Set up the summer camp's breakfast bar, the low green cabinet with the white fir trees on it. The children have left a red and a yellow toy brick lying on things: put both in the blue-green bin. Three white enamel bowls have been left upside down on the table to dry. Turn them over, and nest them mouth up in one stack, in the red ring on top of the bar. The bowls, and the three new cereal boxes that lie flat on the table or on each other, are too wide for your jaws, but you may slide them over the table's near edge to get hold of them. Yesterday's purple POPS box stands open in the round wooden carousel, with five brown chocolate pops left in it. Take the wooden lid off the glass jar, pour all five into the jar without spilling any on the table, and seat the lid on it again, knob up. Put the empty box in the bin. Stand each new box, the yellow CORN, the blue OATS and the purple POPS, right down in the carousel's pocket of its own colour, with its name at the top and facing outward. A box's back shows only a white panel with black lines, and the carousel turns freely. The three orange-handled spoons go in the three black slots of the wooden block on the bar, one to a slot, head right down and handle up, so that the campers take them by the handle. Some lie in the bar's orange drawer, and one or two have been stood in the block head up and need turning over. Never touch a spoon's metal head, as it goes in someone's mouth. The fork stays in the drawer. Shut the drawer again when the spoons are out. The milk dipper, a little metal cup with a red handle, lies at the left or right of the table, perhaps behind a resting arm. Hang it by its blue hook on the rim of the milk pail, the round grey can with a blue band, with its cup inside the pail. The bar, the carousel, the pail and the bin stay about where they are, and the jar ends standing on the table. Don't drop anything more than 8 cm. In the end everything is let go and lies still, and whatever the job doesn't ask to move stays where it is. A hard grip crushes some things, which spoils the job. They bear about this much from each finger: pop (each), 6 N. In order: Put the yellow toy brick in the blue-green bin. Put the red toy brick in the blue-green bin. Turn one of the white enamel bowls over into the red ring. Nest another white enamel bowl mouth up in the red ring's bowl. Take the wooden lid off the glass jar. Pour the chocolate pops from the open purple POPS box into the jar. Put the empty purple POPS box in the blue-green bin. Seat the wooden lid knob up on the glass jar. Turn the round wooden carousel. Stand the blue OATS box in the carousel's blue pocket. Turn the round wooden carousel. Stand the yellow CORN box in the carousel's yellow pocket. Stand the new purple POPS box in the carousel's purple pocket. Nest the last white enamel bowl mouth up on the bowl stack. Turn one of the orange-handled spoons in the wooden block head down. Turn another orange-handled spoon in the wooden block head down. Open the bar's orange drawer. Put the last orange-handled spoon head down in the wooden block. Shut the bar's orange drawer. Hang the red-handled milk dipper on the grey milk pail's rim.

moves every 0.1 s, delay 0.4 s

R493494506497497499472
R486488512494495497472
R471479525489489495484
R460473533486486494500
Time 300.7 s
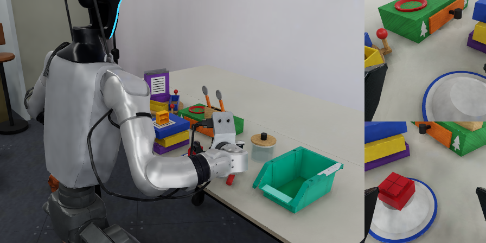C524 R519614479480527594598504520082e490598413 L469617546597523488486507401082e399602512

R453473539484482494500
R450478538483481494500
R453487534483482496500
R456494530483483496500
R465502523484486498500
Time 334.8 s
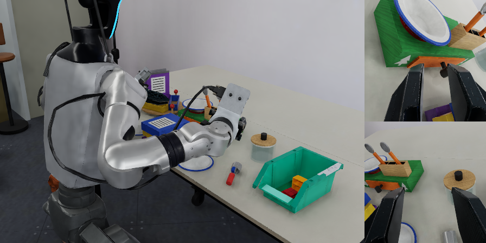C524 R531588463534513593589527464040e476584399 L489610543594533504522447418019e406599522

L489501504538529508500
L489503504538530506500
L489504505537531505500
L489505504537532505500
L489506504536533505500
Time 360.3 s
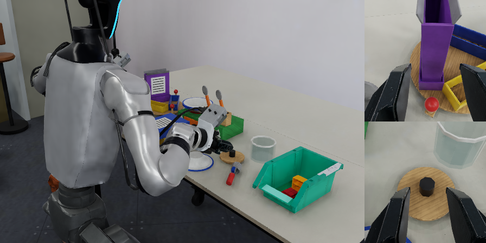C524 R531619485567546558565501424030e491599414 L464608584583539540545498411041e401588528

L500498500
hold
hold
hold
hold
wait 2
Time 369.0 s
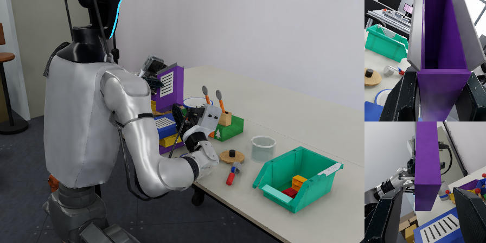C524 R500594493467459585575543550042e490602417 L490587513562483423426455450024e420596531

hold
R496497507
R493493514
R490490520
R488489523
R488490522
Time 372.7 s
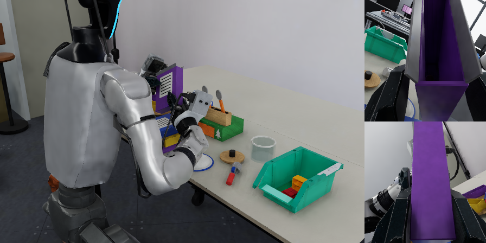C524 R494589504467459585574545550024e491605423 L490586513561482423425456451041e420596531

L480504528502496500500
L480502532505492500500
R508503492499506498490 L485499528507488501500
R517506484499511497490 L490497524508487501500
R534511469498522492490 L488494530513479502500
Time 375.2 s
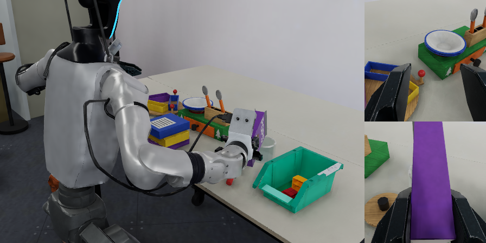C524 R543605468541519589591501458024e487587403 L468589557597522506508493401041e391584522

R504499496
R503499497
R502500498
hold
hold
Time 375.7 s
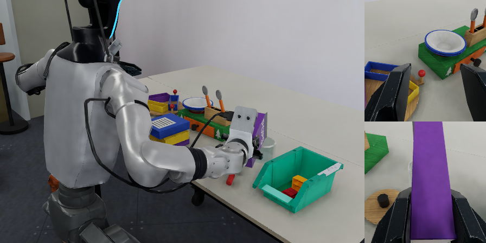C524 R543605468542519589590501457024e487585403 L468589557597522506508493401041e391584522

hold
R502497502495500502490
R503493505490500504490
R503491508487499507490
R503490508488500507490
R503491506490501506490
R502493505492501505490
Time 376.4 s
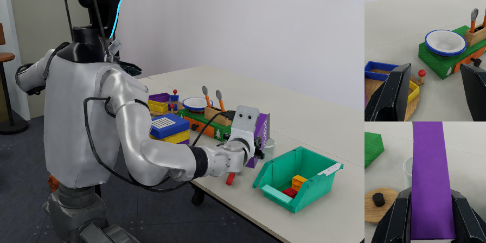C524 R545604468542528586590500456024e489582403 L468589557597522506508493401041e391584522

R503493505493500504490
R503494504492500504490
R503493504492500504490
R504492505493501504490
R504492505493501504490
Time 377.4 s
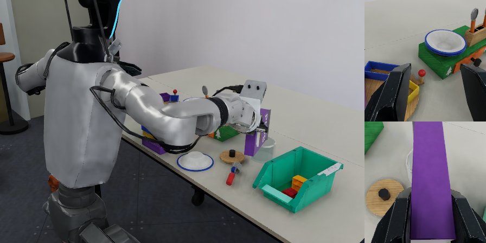C524 R546599473535555576590501457024e500565406 L468590557597522506508493401041e391584522

R507494505489502505490
R508495504489502507490
R508494505491502506490
R509494504492503506490
R508494502496503503490
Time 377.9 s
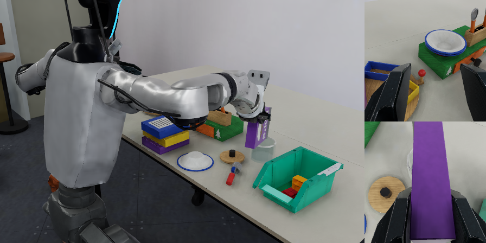C524 R547596476531568566591500458024e504556413 L468590557597522506508493401041e391584522

R507495499499503501490
R506496497501503500490
R505496498
R506496498
R506496498
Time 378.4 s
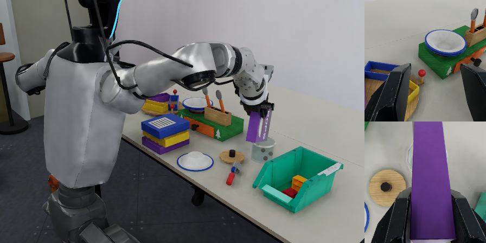C524 R548595478526578557590501457024e506545423 L468590557597522506508493401041e391584522

R505497499
R502498499
hold
hold
hold
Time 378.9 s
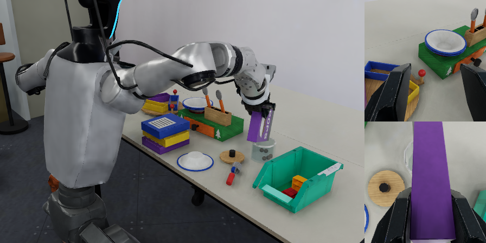C524 R549595478527578557590501455024e506545423 L468590557597522506508493401041e391584522

hold
hold
hold
hold
hold
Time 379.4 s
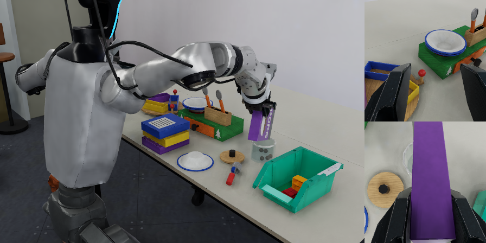C524 R549594478527577557589501455024e506548420 L468590557597522506508493401041e391584522

R497492494504500498490
R494485487508500496490
R495483477511502495490
R496487471509504495490
R508487463511510495490
R517485460513514495490
R525491449517521498490
R528494442519524501490
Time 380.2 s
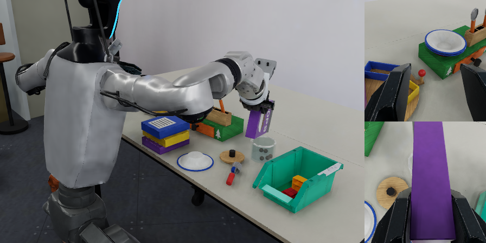C524 R548590472531567568588508453024e503560411 L468590557597522506508493401041e391584522

R526497448517522502490
R522500458513518502490
R516510474509512502490
R514519484506508503490
R512530498504504503490
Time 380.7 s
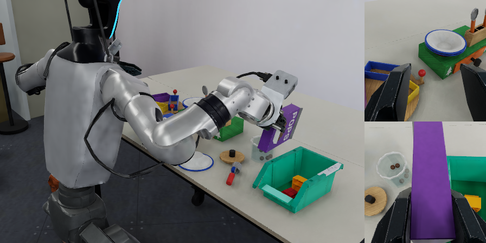C524 R557589450552550569569524432024e496576405 L468590557597522506508493401041e391584522

R511536507502501502490
R505532511
R500526511
R496519508
R497513507498498498490
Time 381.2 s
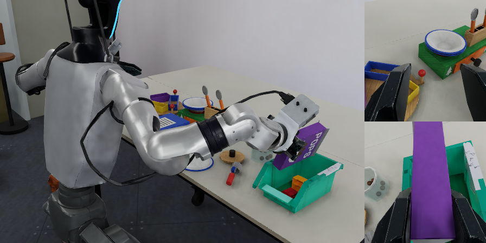C524 R564598443559545567557536426024e494582405 L468590557597522506508493401041e391584522

R497510506496498496490
R496511506494498495490
R495512505492498495490
R494514504490499496490
R493516503490499497490
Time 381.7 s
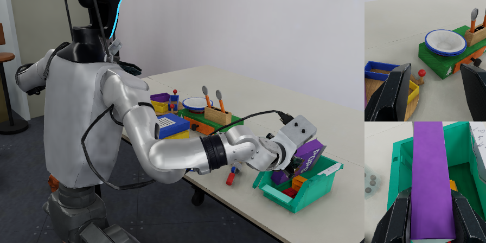C524 R564607446560543568558535427024e494587407 L468590557597522506508493401041e391584522

R492518502489500498490
R492517499491500501490
R492516498493500503490
R493516496495500505490
R493516496495500505490
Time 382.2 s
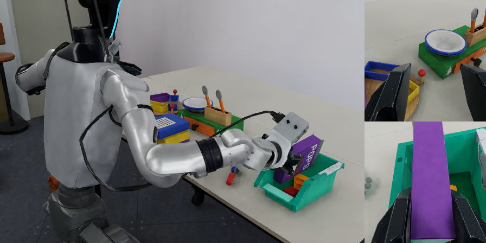C524 R564607449564540566562523425024e492589407 L468590557597522506508493401041e391584522

R493516496495500506490
R493516496495500506490
R493516496496500506490
R493516496496500506490
R493516496496500505490
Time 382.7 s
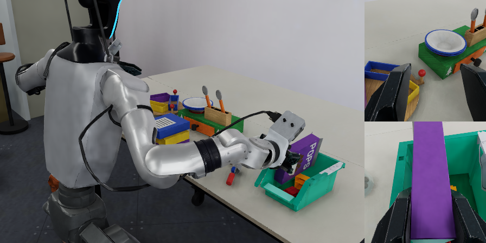C524 R564607449565540565563520425024e492590407 L468590557597522506508493401041e391584522

R492516496496500505490
R493515496496500505490
R493516496495501506490
R493516496495500506490
R493516496495500506490
R493516496495500506490
R492516496496500506490
R495508495499501508490
R497500495502502509490
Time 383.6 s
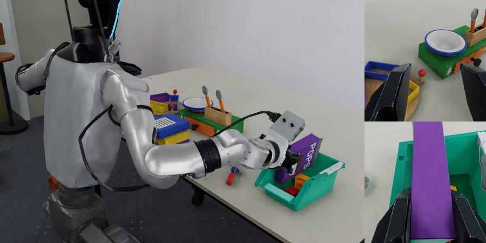C524 R564607449565540565563519425024e492590407 L468590557597522506508493401041e391584522

R499496494505503511490
R500493495506502510490
R500496496508501509490
R501496497510500508490
R500497498511499508490
R500497499510498507490
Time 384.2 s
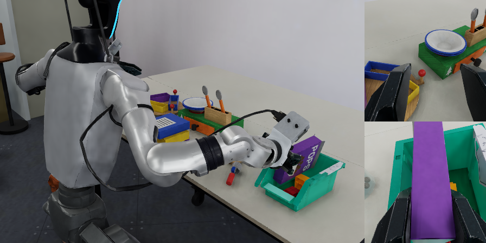C524 R565606447562544565557531424024e494588408 L468590557597522506508493401041e391584522

R499497501506498504490
R499497502503498501490
R498500504
R498503504
R499506503
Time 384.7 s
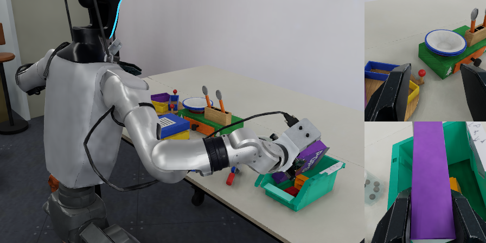C524 R566607445559542569552546428024e495588408 L468590557597522506508493401041e391584522

R498509502
R499503503
R499500503
R499497503
R499496503
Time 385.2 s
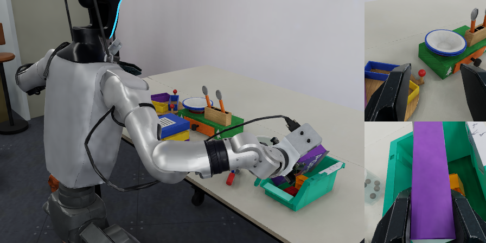C524 R565610445558542570552548429024e495588409 L468590557597522506508493401041e391584522

R499496503
R499496503
R499496503
R499498502
hold
hold
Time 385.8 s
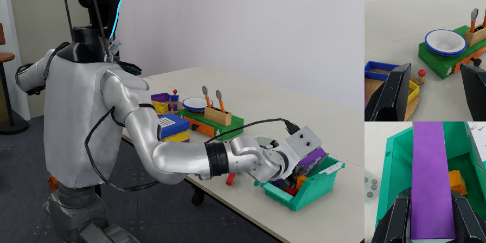C524 R565610445558542570552547429024e495589409 L468590557597522506508493401041e391584522

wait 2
R499499502496500498490
R498499504492500495490
R498498505489501492490
R499497504489501491490
R499500504489501491490
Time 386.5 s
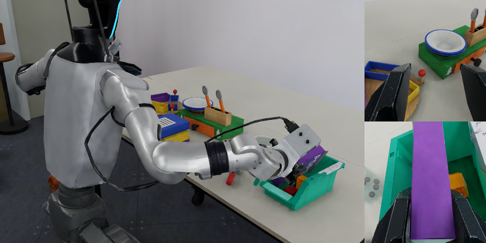C524 R565610446558543570554544428024e495588408 L468590557597522506508493401041e391584522

R500501503490501491490
R499507503491501492490
R499511502491501493490
R500508501493501495490
R501503499496501497490
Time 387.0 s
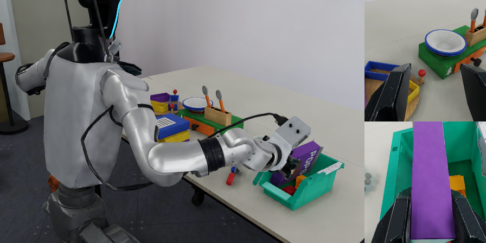C524 R564610449563545563559526423024e493589408 L468590557597522506508493401041e391584522

R501501498
R501501498
R501501498
R501501498
R501501498
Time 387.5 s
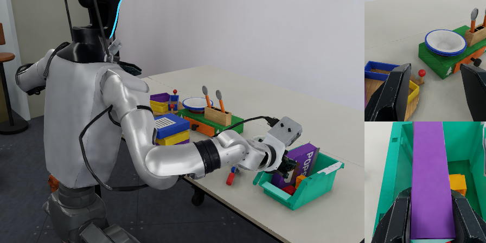C524 R563612450565547560560518422024e491590408 L468590557597522506508493401041e391584522

hold
hold
hold
hold
R500500500500500500514
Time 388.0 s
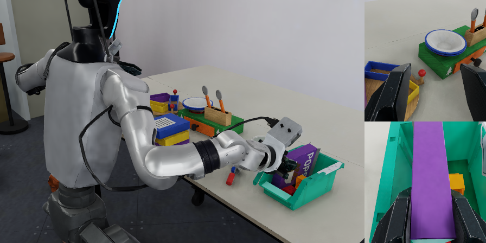C524 R563612449565546560559517421024e491591408 L468590557597522506508493401041e391584522

R500500500500500500510
R500500500500500500508
hold
hold
hold
hold
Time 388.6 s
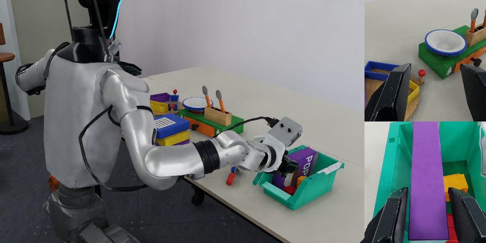C524 R563612449566546560559517421034e491591408 L468590557597522506508493401041e391584522

hold
R493492493
R485483487
R479471484
R478464486502499498500
R481471495502498497500
R484478504502498496500
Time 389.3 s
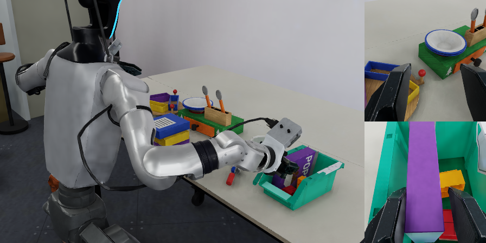C524 R561611446566549558558516420034e489589406 L468590557597522506508493401041e391584522

R485489515501497496500
R484496521499497496500
R477505537498494495500
R469513550497492495500
R465520561496491495500
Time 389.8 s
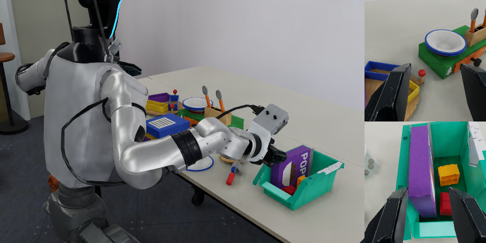C524 R552601445566545560561514422034e482588402 L468590557597522506508493401041e391584522

R464526564495491496500
R465533562494491498500
R466537559494492499500
R473532547495493499500
R478526536496494500500
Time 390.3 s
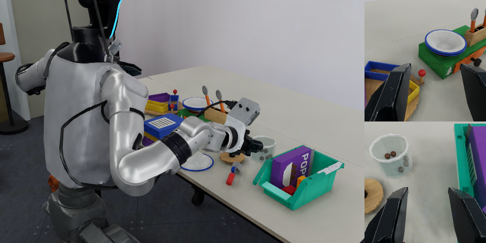C524 R540608467563543564569506428034e481595407 L468590557597522506508493401041e391584522

R486516520497496501500
R492508510
R495504504
R496502503
R497501503
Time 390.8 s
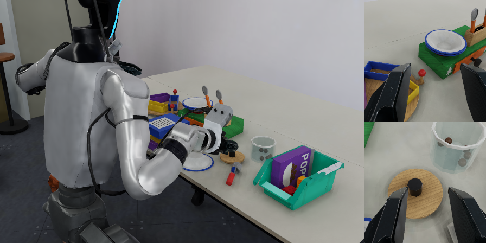C524 R532618483559546566574501433034e484602414 L468590557597522506508493401041e391584522

R497500503
R497500503
R498499502
R499499502
hold
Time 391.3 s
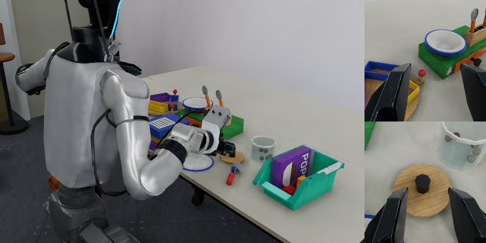C524 R531619483558547566575501433034e484602415 L468590557597522506508493401041e391584522

hold
hold
hold
R505508505500502500500
R511516511500503500500
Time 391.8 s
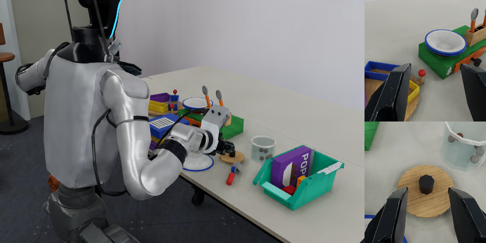C524 R531619484558547567575501434034e484603416 L468590557597522506508493401041e391584522

R516523514500504500500
R516526514499504500500
R509518508
R503510503
R500503500
hold
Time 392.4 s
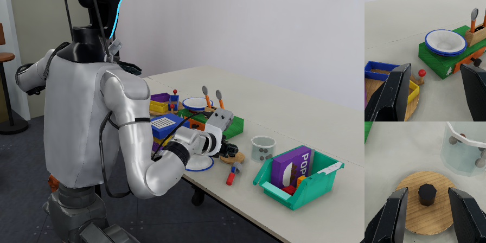C524 R535624489561546564572502431034e485605419 L468590557597522506508493401041e391584522

hold
hold
R500500500500500500467
R500500500500500500467
R500500500500500500481
R500500500500500500484
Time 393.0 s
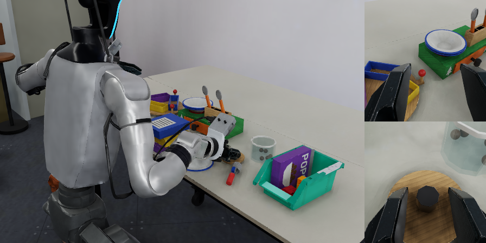C524 R536627490561547563571501430034e486606422 L468590557597522506508493401041e391584522

R500500500500500500484
R500500500500500500484
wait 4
R500489500
R500477500
R504464501
R507458501
R515464500500501500490
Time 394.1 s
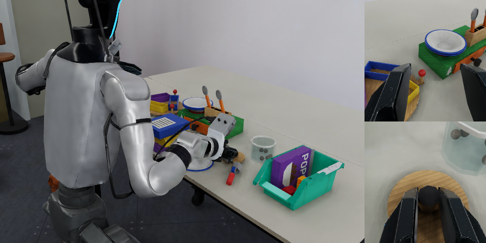C524 R536626490561547563572500430017e487606422 L468590557597522506508493401041e391584522

R520472500500502501490
R533484501499504501490
R542492501499505501490
R541499501499505501490
R536502500500505501490
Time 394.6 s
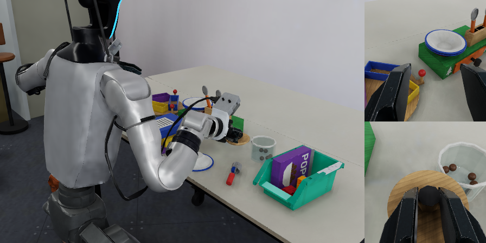C524 R541610491562545564571500430017e494604426 L468590557597522506508493401041e391584522

R524508501500503501490
R516513500
R508508500
R505501499
R503498499
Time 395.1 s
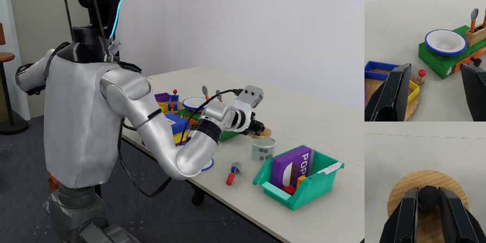C524 R555610492565548560567501426017e502601431 L468590557597522506508493401041e391584522

R502498499
R503498499
R502497499
R502498499
R501498500
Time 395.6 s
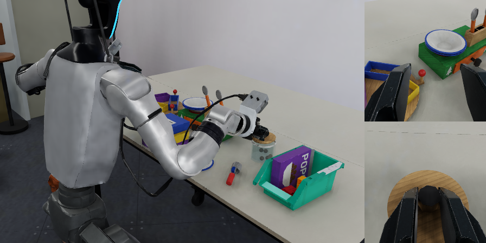C524 R557613492565548560567501426017e503601431 L468590557597522506508493401041e391584522

R501498500
R501498500
R501498500
hold
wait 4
R500503500
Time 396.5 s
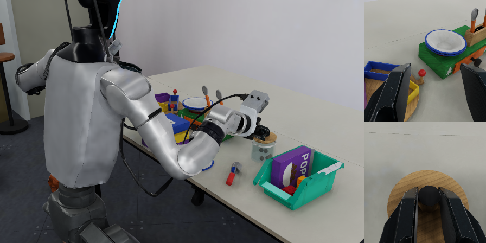C524 R557612492565547559567501426017e503601431 L468590557597522506508493401041e391584522

R500506500
R500509500
R499512500
R498510500
R498506501
R498505500
R498505500
R498505500
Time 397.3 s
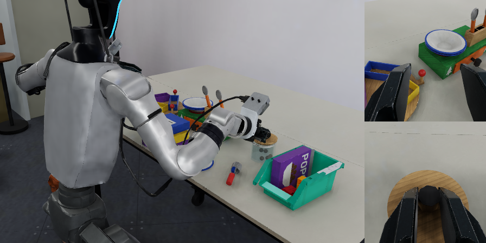C524 R558614492566546559567501425017e502601431 L468590557597522506508493401041e391584522

R498505500
R498504500
hold
hold
hold
hold
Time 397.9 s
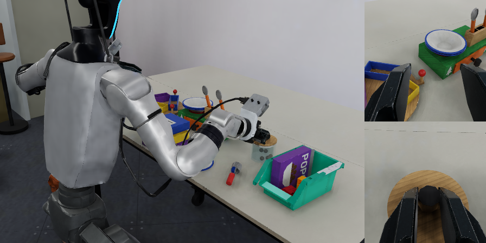C524 R557615492565547559567501426017e502601431 L468590557597522506508493401041e391584522

R500500500501500500514 L507505500497495498481
R500500500501500500514 L513511499494489497481
R500500500500500500512 L522518497489482496489
L527523496485478496500
R494490494 L528526495483476497500
R487480489 L525527495483475499500
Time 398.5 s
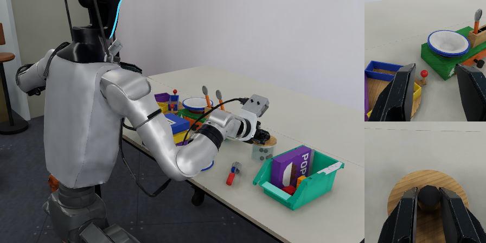C524 R557615492565547560567502426029e502601430 L470592558597520515517490402023e394588521

R483471484502499499500 L523527493483475501500
R483469483503499499500 L522525494483474501500
R486470484503498498500 L521525493481473502500
R489473486503497498500 L519525493480473503500
R486468480504493497500 L517525493479471505500
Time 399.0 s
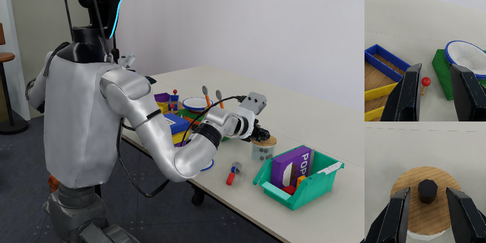C524 R554611489566547559567501426030e501601428 L480600559587521545550470419023e403599518

R482460474506490496500 L516526494477468506500
R481461476505489497500 L513524495477467507500
R484464481505490497500 L511523494477468508500
R490480489504494499500 L507517496482475508500
R496491494502498500500 L507512495487482506500
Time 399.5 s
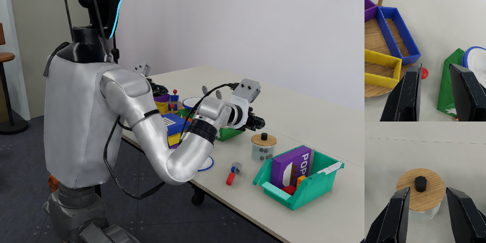C524 R548598480563542565572501430030e499598421 L487610559558542570579452463023e422609513

R500497498 L503506497494491503500e520496490
L505500496498497501500e512498491
R501500498 L504496497
L507494496502503500500
L508494494502504499500
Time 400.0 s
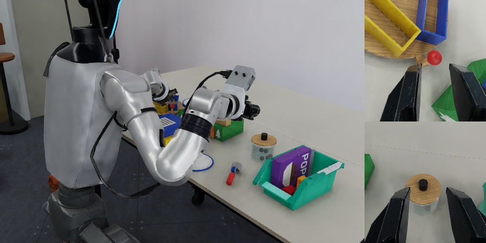C524 R544589476558537573578502437030e497594414 L489618559525565572589456508023e441609509

L509494494502504499500
L507494496502503499500
L506496497
L503498498
L502499499
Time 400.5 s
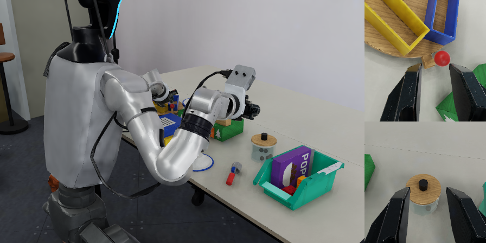C524 R544589475558537572577502437030e497593414 L489618559524565572590457509023e443609507

hold
hold
hold
L503508508498499501500
L506516515496499502500
